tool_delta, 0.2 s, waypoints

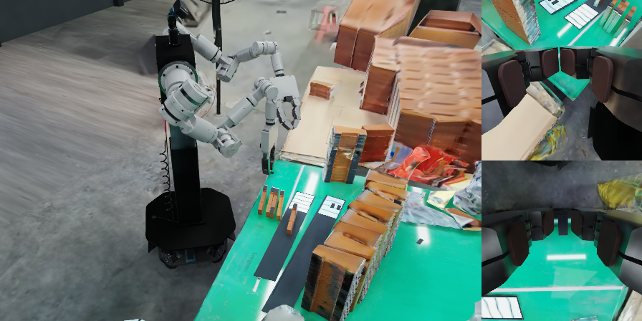R 144 1302 1809, 0 100 0, 39 0 92, 35. L 267 1114 1917, 22 75 -63, -92 -6 -39, 13. Base. Camera 1313, 0 56 83, 100 0 0

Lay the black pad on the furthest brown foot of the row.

R501500500500500500501 L500500500500500500499 B500500500
